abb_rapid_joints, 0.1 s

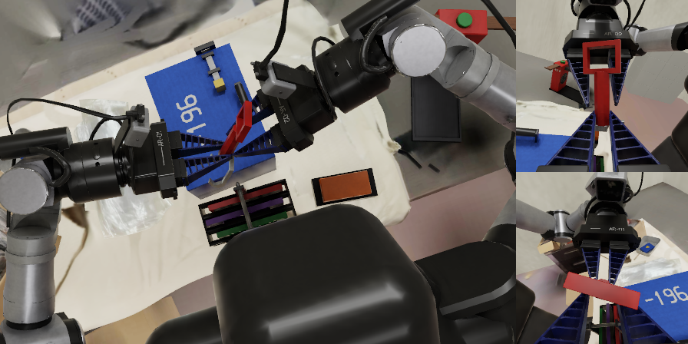R joints -43 -61 25 -113 -123 64 -127, 302 -11 340, -13 92 -36, 95 1 -31, 36. L joints -23 36 -6 -107 116 76 136, 297 7 324, -11 -99 -7, -93 7 35, 19. Camera 125 9 1110, 16 -5 -99, -30 -95 0
T_ROB_R: MoveAbsJ [-43.3,-60.5,25.4,-113.1,-123.5,63.8,-126.7], vmax, fine, tool0;
T_ROB_R: g_MoveTo 35.7;
T_ROB_L: MoveAbsJ [-22.5,35.5,-6.2,-107.1,116.4,76.0,135.7], vmax, fine, tool0;
T_ROB_L: g_MoveTo 18.9;

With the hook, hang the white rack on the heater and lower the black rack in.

T_ROB_R: MoveAbsJ [-43.8,-59.9,26.2,-113.4,-122.5,63.0,-126.2], vmax, fine, tool0;
T_ROB_R: g_MoveTo 31.6;
T_ROB_L: g_MoveTo 0.0;
